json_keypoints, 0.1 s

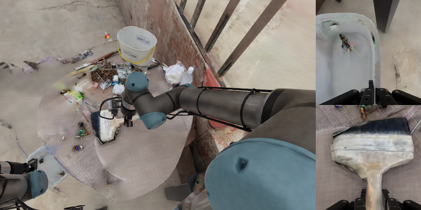R 394 1 46, 2 18 -98, 100 -5 1, 30. L 271 442 -69, 8 -11 -99, -57 81 -14, 4. Camera 70 13 760, 46 -23 -86, -25 -96 12
{"right": {"points": [391.8, -19.9, 164.2, 368.9, 2.7, 45.9, 418.9, 0.3, 46.4]}, "left": {"points": [261.2, 455.0, 50.3, 264.1, 451.7, -70.3, 277.9, 431.8, -66.9]}}

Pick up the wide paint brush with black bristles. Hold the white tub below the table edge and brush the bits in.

{"right": {"points": [392.5, -18.2, 162.0, 383.3, 2.8, 43.8, 403.2, 2.1, 43.8]}, "left": {"points": [263.6, 451.4, 50.1, 267.5, 446.2, -70.2, 278.9, 429.9, -67.4]}}
